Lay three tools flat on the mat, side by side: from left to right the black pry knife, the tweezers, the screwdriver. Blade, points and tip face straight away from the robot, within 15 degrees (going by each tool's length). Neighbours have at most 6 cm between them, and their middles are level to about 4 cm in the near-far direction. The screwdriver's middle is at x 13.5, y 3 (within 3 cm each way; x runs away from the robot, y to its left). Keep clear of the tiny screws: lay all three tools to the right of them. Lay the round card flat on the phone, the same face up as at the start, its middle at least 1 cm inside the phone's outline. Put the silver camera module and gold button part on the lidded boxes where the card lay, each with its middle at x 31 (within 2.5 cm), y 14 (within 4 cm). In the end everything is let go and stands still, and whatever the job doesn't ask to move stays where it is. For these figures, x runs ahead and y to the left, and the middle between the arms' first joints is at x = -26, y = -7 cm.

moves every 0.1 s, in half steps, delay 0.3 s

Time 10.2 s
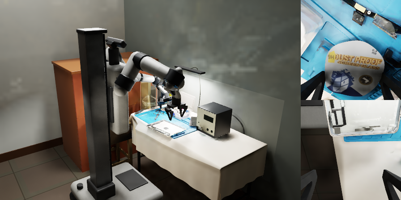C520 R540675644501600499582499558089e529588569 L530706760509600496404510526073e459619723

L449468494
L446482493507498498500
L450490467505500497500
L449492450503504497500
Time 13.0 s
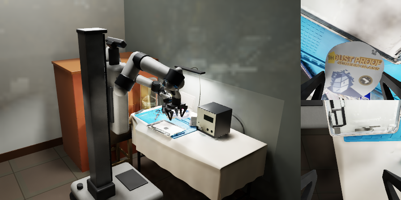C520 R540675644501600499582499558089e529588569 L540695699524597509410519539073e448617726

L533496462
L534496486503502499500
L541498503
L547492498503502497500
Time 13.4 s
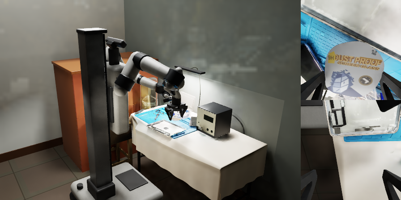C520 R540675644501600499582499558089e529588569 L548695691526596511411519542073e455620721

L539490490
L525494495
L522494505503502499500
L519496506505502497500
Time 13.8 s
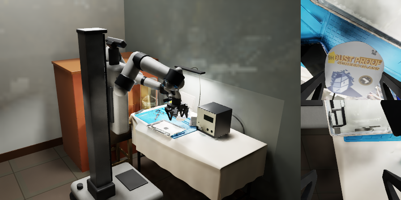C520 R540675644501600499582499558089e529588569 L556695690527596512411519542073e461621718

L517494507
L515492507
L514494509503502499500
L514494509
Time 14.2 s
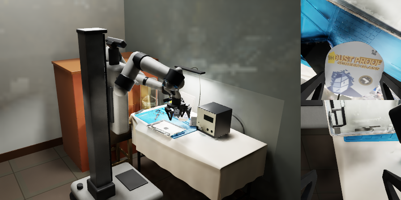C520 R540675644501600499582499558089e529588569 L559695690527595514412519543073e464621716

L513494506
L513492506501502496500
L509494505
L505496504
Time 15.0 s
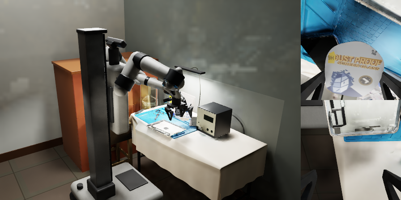C520 R540675644501600499582499558089e529588569 L563694691529595515413520544073e466621714

L503496505
L503496505
L503496505
L501498504
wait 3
L525504508503502499500
L546510513504504499500
L534504505
L530504493501504498500
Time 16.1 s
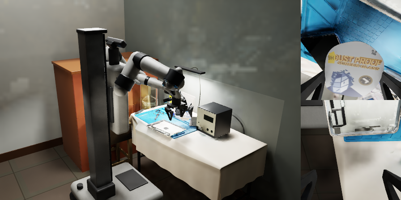C520 R540675644501600499582499558089e529588569 L564694692529594515413520545073e467621714

L534512500
L534514505501502498500
L520508496
L513512492500504500500
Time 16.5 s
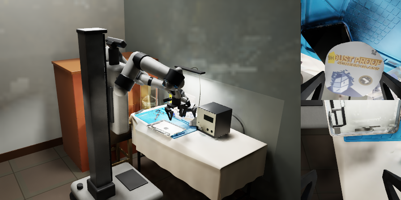C520 R540675644501600499582499558089e529588569 L571696695530594517414519547073e472620710

L511516497
L509518499500502500500
L508514494
L506512494
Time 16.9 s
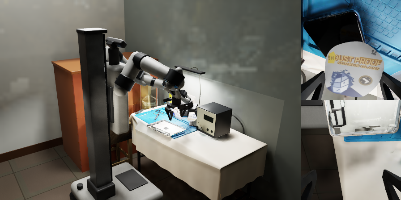C520 R540675644501600499582499558089e529588569 L576697697531593518415519549073e476620705

L504512495501502498500
L502512494
L499514496502504501500
L499512496
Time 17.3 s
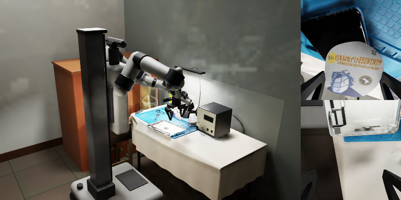C520 R540675644501600499582499558089e529588569 L578700697532593518415520550073e478621703

L500506494500502500514
L500504494498500499512
L497504495498500499507
L497504495
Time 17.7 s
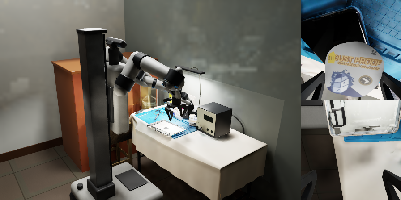C520 R540675644501600499582499558089e529588569 L578701698533592519416519551076e479621702

L499504496
L499504496
L497502495
L497504497
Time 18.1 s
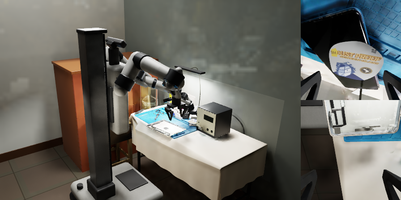C520 R540675644501600499582499558089e529588569 L578701697533592519417520552085e479621702

L499502496
L497504495
L497504495
L497504495
L497502495
L497502495
L499502496
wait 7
L498498499
L498494499
L497490497
L496486501
L492486499
L489486501
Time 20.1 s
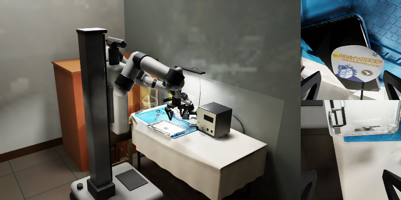C520 R540675644501600499582499558089e529588569 L578701696534593517417520552085e478621702

L468486490499496504495
L449484483495494509495
L438486484495494509495
L434486491496494507495
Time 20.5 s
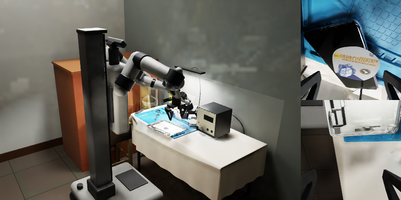C520 R540675644501600499582499558089e529588569 L575699694533593517417520552084e475621705

L432490490496494507495
L432492509498494508495
L429492523498494508495
L428492533498492508495
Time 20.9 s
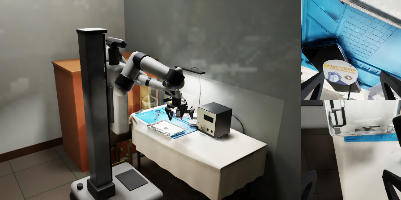C520 R540675644501600499582499558089e529588569 L562697689527595513414518548075e467621713

L456496526498496506495
L462498534498496506495
L455498542496496507495
L444498555496496507495
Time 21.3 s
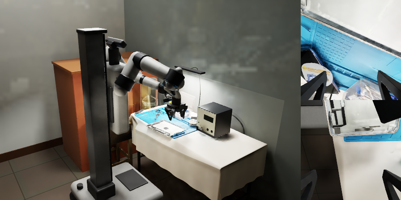C520 R540675644501600499582499558089e529588569 L549696691522597511412515545067e458618720

L464498539499496504495
L469494536499496504495
L460494538494498504495
L449498555496496505495
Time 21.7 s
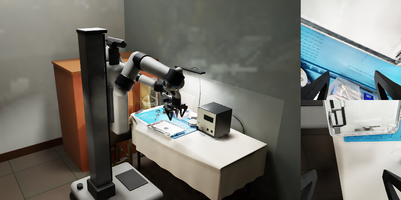C520 R540675644501600499582499558089e529588569 L539697699516598510410511541059e451615725

L466498541499496504495
L467498531497498503495
L460498533495498503495
L445502552496494505495
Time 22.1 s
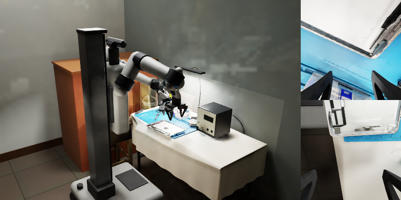C520 R540675644501600499582499558089e529588569 L530698708512599508408508538052e444612728

L465500537499496504495
L473498525497498503495
L474500521495498503495
L469502532499496504495
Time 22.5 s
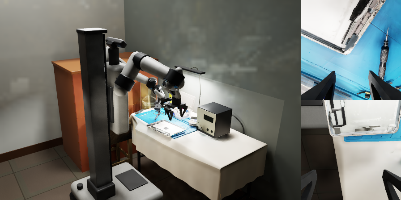C520 R540675644501600499582499558089e529588569 L521699715508600505407505536044e438609730

L473502525499498504495
L480502517
L489500513497498501500
L492506510
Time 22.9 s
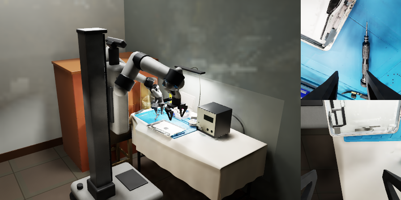C520 R540675644501600499582499558089e529588569 L515700719505600503406503534036e434607731

L494508511499496504500
L495508509
L496508507497498503500
L495508503
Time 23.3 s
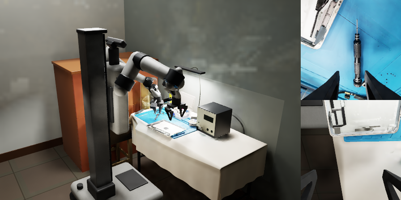C520 R540675644501600499582499558089e529588569 L513700721503600502406502533034e433606731

L496508505497498503500
L494508504
L499504504
hold
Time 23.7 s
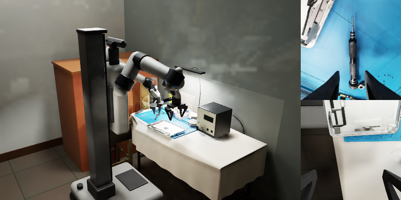C520 R540675644501600499582499558089e529588569 L512702722501600501405501532034e433607731

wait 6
L501504498
L499508497
L499512497
L498512499
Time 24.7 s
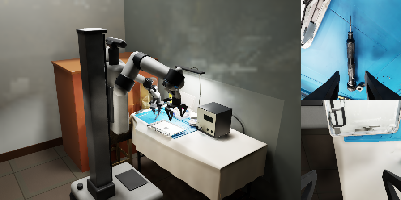C520 R540675644501600499582499558089e529588569 L511703723501600500405501531034e433608731

L500512500
L501512498
L501512496
L501512498
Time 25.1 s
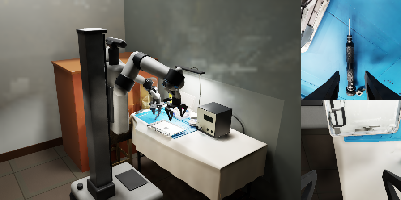C520 R540675644501600499582499558089e529588569 L511705722500600500405500531034e433609731

L500512500
L500510500
L500510500
L502510501
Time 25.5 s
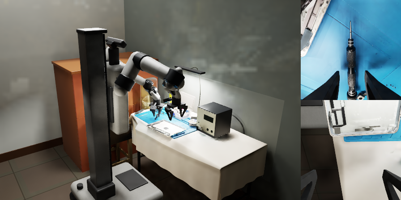C520 R540675644501600499582499558089e529588569 L511707722500600500405500532034e434610731

L499510502
L500508500
L502508501
L501508503
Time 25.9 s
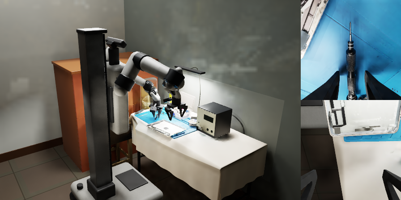C520 R540675644501600499582499558089e529588569 L511709722500600500405500531034e434611731

L500500500
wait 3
L500500500500500500495
L499500502500500500495
L500500500500500500490
L502500501500500500490
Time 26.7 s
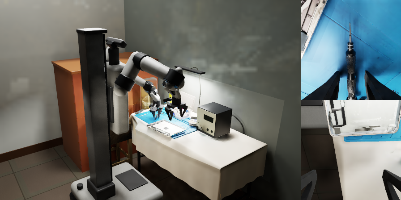C520 R540675644501600499582499558089e529588569 L511709722500600500405500532033e434611731

L502500501500500500490
L502500501500500500490
L500500500500500500492
L503500499501500498494
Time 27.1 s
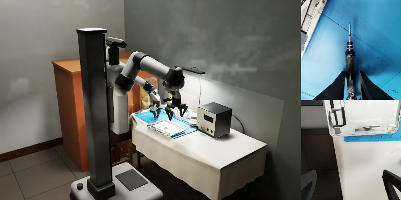C520 R540675644501600499582499558089e529588569 L511709722499600500405500532018e434611731

L502500501501500498495
L502500501500500500495
L500500500500500500495
L500500500500500500505
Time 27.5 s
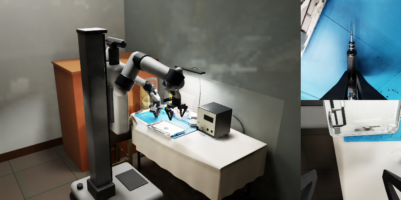C520 R540675644501600499582499558089e529588569 L511709722500600500405500532011e434611731

hold
hold
hold
L500494500
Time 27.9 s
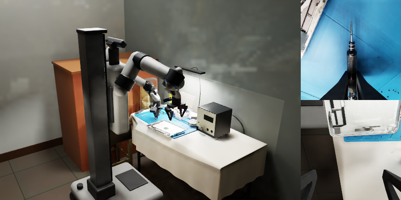C520 R540675644501600499582499558089e529588569 L511709722500600500405500532010e434611731

L500488500
L501476496492494498500
L502464494485488495500
L504460489478482495500
L507460477473478493500
L508472463470478495500
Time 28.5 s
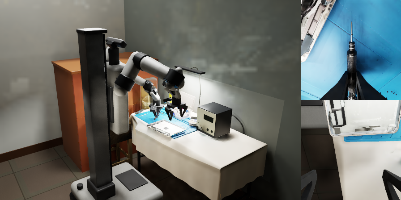C520 R540675644501600499582499558089e529588569 L511707720500600495404501529011e433611731

L507482458470478496500
L504494461469476498500
L504496470468476500500
L502498488478444516500
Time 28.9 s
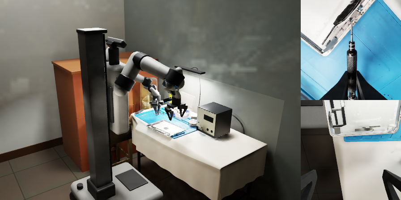C520 R540675644501600499582499558089e529588569 L513700715506597476401509513011e430609732

L499502502486412536500
L496498499489404541500
L498496493489404541500
L505494491489404541500
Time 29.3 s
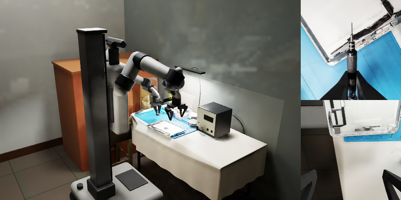C520 R540675644501600499582499558089e529588569 L513699711510592461403501477011e429611732

L508496490489404541500
L503502484487406540500
L497506482486406542500
L487510487484406543500
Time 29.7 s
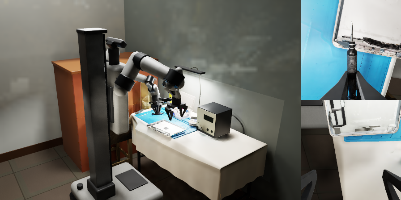C520 R540675644501600499582499558089e529588569 L513699712510592462448473419011e432616730

L488520467484448529500
L494504500490422537500e563308531
L510494547507426523500e557314527
L507504561517440512500e532368510
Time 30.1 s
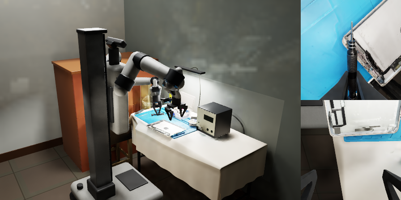C520 R540675644501600499582499558089e529588569 L513700707509591459505458409011e438631725

L507508563521462500500e510430503
L509506530512480495500
L501512504504488495500
L497512495501490496500
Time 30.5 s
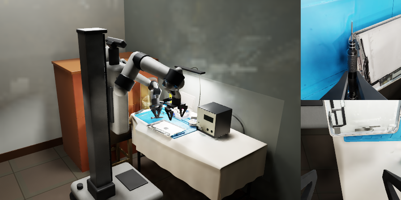C520 R540675644501600499582499558089e529588569 L513703708513592462542461418011e445610728

L495512496503492499500e506480496
L498508499503494499500e512474495
L511500506502494494500
L515498505502494494500
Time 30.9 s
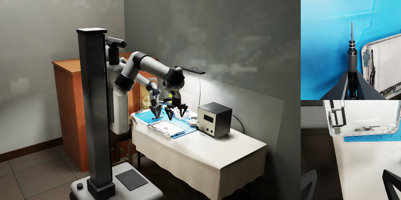C520 R540675644501600499582499558089e529588569 L513706710519593468549463421011e444607728

L503504499
L501502498500498500514e512486495
L501502498500500500512e510486495
L506496502501502498508
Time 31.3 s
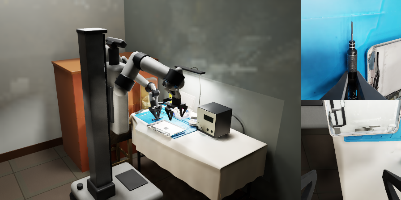C520 R540675644501600499582499558089e529588569 L513707711521593470551463422011e445605728

hold
hold
hold
hold
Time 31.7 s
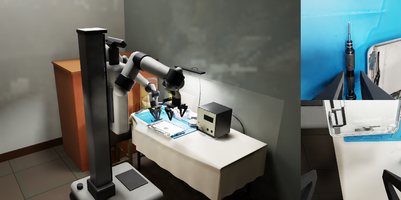C520 R540675644501600499582499558089e529588569 L513708710521593470552463423022e446604727

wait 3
L499494502
L497488503
L496480507
L493474508
L489470520512508502500e503456497
L487468534526516504500e511444493
L498468552531520502500
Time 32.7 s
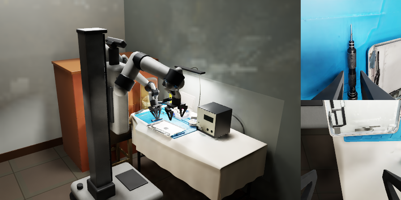C520 R540675644501600499582499558089e529588569 L513706712522593471552463423022e446602728

L503474562529522501500
L493488548520514504500
L491498522516550497500
L496500501518592491500e518460485
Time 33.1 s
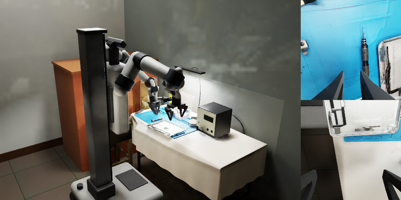C520 R540675644501600499582499558089e529588569 L511700721518597484543478413022e446594727

L497496491518606491500e516454482
L514488490515608486500
L513490492515606486500
L501498492516606488500
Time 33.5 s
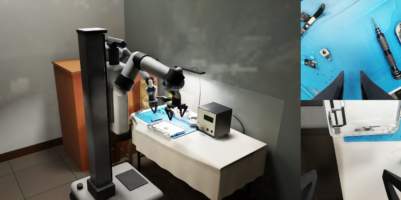C520 R540675644501600499582499558089e529588569 L507701726514598490499491400022e448588725

L504496489516606488500
L506494489516606488500
L504496493516606488500e493500502
L502498501516604488500e491508508
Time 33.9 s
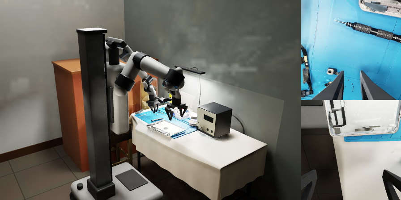C520 R540675644501600499582499558089e529588569 L509700726516598490428505431022e449582722

L493502529518564497500
L481508557521526507500
L493502554519514506500
L497504541517514506500e494510506
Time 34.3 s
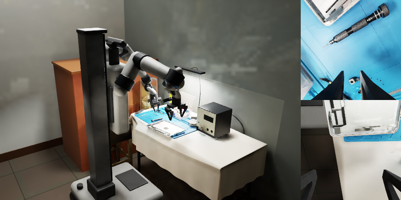C520 R540675644501600499582499558089e529588569 L510699726517598491401516499022e449580722

L494508532515514505500e491512510
L491512527511508504500
L485516520509506505500
L491510522509506505500
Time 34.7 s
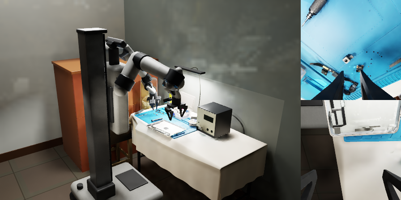C520 R540675644501600499582499558089e529588569 L509699737512599503402512514022e450581722

L499510510511508504500
L497512501511508506500e499510504
L499514497509508505500e496512505
L497514495507506504500
